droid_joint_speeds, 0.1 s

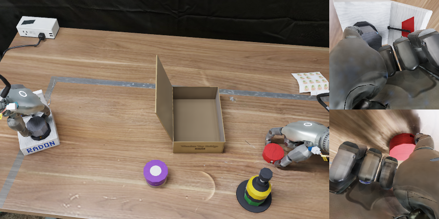R joints -40 -57 -33 -84 -24 24 20, 525 -219 14, -7 26 -96, -96 -27 -1, 52, tips -47 -135 234, -45 -199 235, -13 -144 130, 6 -146 130, 25 -150 123. L joints 48 73 16 -82 46 -35 -15, 522 469 70, 8 24 -97, 95 -32 0, 48, tips -40 135 237, -40 193 237, -12 143 138, 9 144 134, 28 149 125. Camera 25 52 849, 60 6 -80, 9 -100 0

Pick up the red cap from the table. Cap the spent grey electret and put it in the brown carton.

[-0.07, -0.19, 0.14, -0.35, 0.22, -0.16, 0.20, 0.90, 0.000, 0.000, 0.000, 0.000, 0.000, 0.000, 0.000, 0.000, 0.000, 0.000, 0.000, 0.000, 0.000, 0.000, 0.000, 0.11, 0.27, -0.20, -0.21, -0.41, -0.02, -0.27, 1.00, 0.000, 0.000, 0.000, 0.000, 0.000, 0.000, 0.000, 0.000, 0.000, 0.000, 0.000, 0.000, 0.000, 0.000, 0.000]
